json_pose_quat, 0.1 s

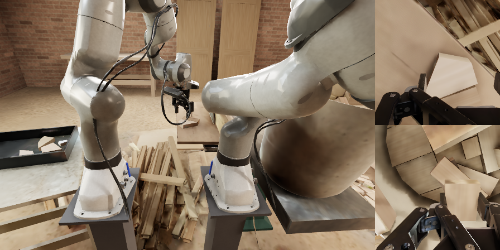R 131 -514 422, 0 -1 -100, -94 34 0, 42. L 457 -66 138, 1 1 -100, 74 67 1, 87. Camera -534 -7 599, 88 -8 -46, -7 -100 4
{"right": {"position": [0.131, -0.514, 0.422], "rotation": [0.002, 0.575, -0.818, 0.002], "gripper": 0.042}, "left": {"position": [0.457, -0.066, 0.138], "rotation": [0.002, 0.404, 0.915, 0.005], "gripper": 0.087}}

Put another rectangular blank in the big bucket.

{"right": {"position": [0.132, -0.514, 0.422], "rotation": [0.002, 0.574, -0.819, 0.002], "gripper": 0.003}, "left": {"position": [0.457, -0.069, 0.136], "rotation": [-0.003, 0.406, 0.914, 0.002]}}
